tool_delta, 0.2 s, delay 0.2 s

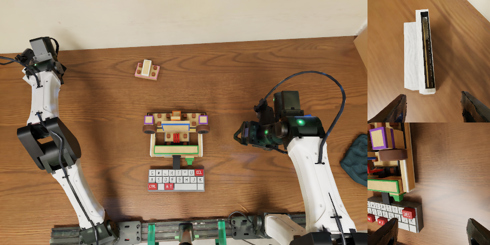R 180 729 223, -41 89 19, 90 43 -8, 59. L -523 781 486, -61 71 35, 49 0 87, 50. Camera 911, -1 94 35, 100 1 0

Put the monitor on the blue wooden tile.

R500500500500500500501 L497497511504502497501
